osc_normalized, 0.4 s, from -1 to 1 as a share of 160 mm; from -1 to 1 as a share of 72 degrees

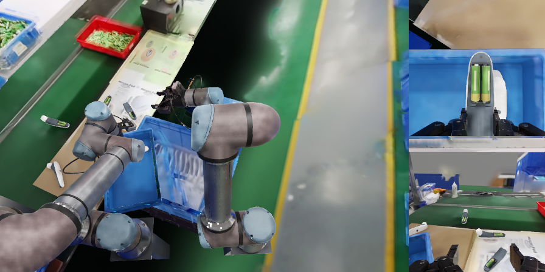R 565 143 291, 26 89 -37, 96 -28 0, 70. L 358 295 203, 0 1 -100, 99 14 0, 33. Camera -127 -50 1181, 49 -2 -87, -5 -100 0

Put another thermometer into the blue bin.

[0.000, 0.000, 0.000, 0.000, 0.000, 0.000, -0.61, -0.057, -0.017, -0.294, 0.000, 0.000, 0.000, 0.99]
